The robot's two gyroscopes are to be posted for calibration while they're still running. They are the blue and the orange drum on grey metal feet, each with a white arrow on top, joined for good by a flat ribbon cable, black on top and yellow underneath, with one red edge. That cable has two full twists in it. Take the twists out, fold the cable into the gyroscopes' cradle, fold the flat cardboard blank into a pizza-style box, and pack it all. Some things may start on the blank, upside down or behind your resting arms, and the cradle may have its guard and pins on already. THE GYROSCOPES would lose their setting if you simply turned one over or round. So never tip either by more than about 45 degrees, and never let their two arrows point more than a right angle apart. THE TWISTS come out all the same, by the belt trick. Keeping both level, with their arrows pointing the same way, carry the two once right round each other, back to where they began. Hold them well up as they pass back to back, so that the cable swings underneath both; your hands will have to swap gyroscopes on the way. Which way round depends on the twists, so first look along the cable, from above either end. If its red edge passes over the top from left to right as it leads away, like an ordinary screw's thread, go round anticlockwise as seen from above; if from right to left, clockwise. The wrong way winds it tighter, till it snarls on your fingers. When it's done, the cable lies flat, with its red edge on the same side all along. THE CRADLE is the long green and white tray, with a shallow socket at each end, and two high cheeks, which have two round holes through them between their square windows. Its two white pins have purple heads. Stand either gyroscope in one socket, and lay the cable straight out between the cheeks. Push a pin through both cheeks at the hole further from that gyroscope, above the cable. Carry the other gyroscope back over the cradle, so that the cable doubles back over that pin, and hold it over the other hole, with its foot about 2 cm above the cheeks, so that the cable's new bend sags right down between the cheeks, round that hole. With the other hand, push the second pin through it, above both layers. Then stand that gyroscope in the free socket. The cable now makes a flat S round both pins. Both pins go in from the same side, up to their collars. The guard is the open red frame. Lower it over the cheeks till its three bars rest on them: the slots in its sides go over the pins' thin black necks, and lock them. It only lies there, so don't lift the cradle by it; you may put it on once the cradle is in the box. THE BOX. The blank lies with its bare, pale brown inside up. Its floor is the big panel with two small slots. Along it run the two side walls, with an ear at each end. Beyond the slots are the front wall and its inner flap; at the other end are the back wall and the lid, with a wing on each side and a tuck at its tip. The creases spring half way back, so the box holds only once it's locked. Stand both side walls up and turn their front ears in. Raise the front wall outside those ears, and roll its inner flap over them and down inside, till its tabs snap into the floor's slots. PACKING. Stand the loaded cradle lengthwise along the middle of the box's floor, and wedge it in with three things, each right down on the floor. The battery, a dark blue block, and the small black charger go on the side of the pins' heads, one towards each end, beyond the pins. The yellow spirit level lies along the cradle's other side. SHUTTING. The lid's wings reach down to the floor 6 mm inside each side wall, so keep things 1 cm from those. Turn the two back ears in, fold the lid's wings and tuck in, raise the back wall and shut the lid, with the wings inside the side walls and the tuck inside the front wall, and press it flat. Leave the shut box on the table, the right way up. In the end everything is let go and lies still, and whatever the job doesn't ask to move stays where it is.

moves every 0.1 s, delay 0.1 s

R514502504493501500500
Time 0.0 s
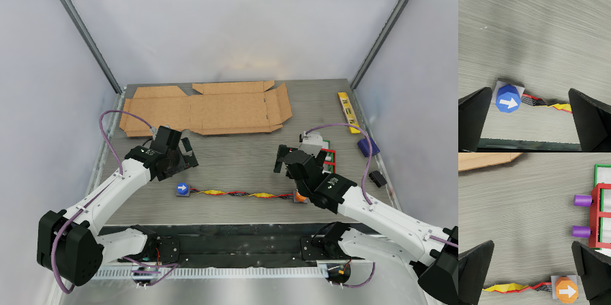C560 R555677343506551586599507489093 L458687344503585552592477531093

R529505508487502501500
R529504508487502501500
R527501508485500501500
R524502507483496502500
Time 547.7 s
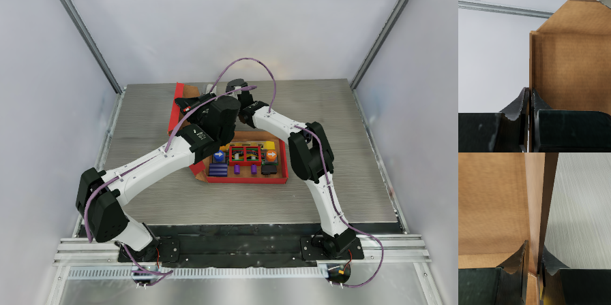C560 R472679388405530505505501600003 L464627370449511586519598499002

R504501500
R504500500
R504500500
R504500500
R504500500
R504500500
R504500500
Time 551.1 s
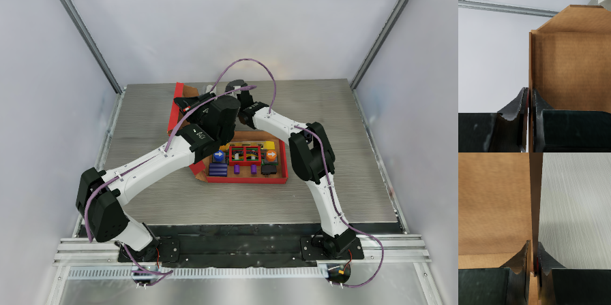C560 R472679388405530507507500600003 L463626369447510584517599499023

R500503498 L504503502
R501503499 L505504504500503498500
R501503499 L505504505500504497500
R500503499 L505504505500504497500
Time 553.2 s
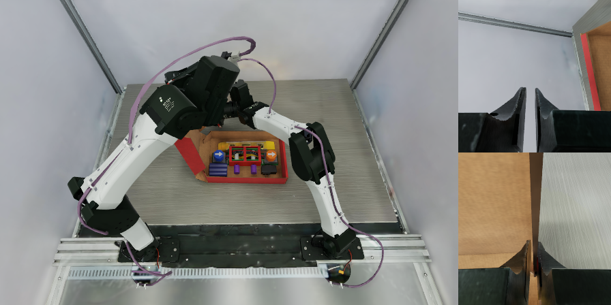C560 R472679388405530507507500600003 L464600364468528591537592485010

R501503499 L482525501484525475500
R501503499 L485524501485526474500
R500503499 L492525503486528475500
R500503498 L500528506485530476500
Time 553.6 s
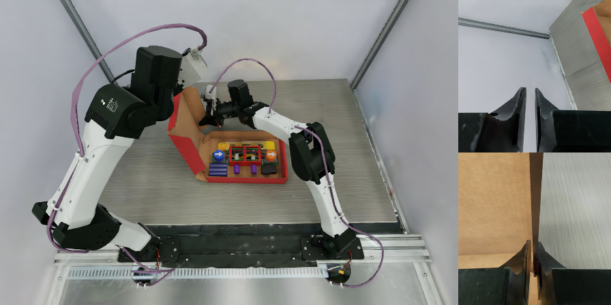C560 R472679388405530507507500600003 L448601362485541590553580472010

R500503498 L504531507485531476500
R500503498 L510531507485532475500
R500503498 L515532505486533474500
R500503499 L523532503487534472490
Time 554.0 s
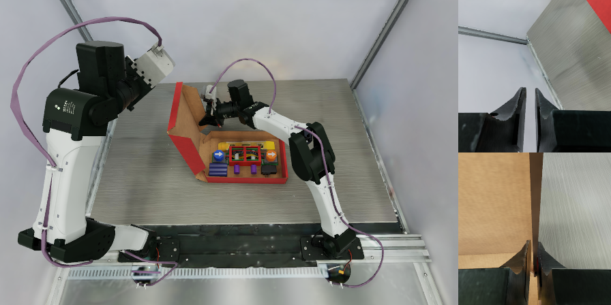C560 R472679388405530507507500600003 L437607363505552585561566456010

R500503499 L528533501488534472490
R501503499 L533534500488534471500
R500502499 L536533499489534470500
R500502499 L538534499490533470500
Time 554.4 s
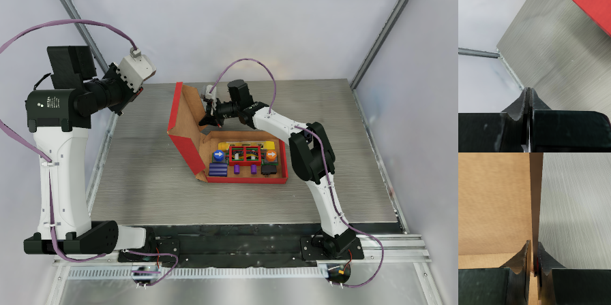C560 R472679388405530507507500600003 L436616363531557576562548438000

R500503498 L539537500489532469500
R500502499 L538538500489531469500
R500502499 L536536500489529468500
R500502499 L534534498489528468500
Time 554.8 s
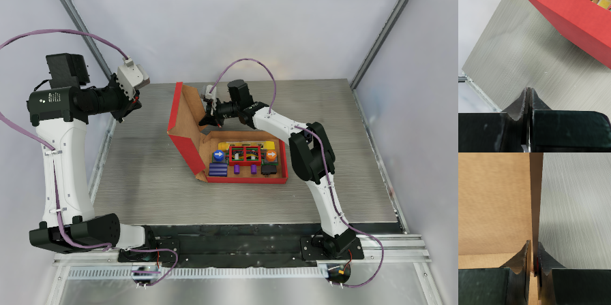C560 R472679388405530507507500600003 L440629363558556559555527421000

R500503499 L533531496489527467500
R500503499 L532528495490526467500
R500502499 L531526494490524467500
R500503499 L534520492492519471500
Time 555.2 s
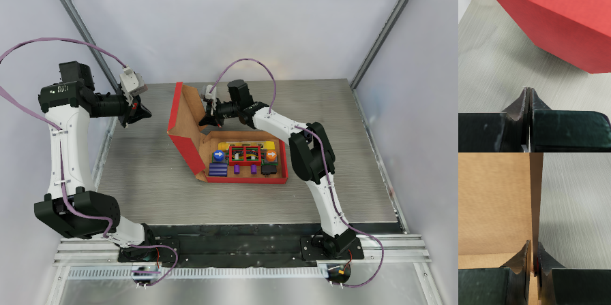C560 R472679388405530507507500600003 L443639364574551543543512411000

R500502498 L536514492494514474500
R500502499 L537506492497509478500
R500502499 L536499495499507481500
R501502499 L535493497501505483500
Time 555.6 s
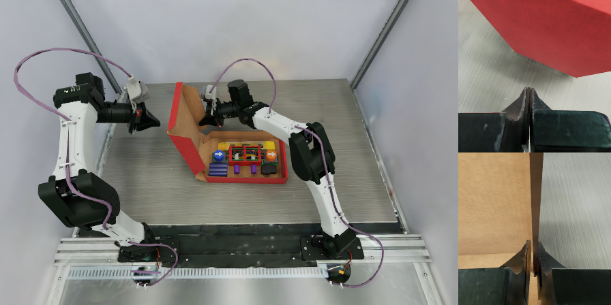C560 R472679388405530507507500600003 L448647363582547533537502407000

R500502499 L528486497502504484500
R500502498 L525487497501503484500
R500502498 L524489497500503484500
R500502499 L527493495498504484500
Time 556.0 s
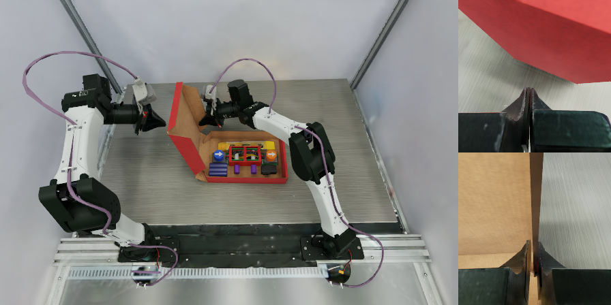C560 R472679388405530507507500600003 L451647363582546535537505407000

R501503499 L528493494498505484500
R501502499 L527492494499505485500
R500502499 L524491494499504485500
R500502498 L521491494498504486500
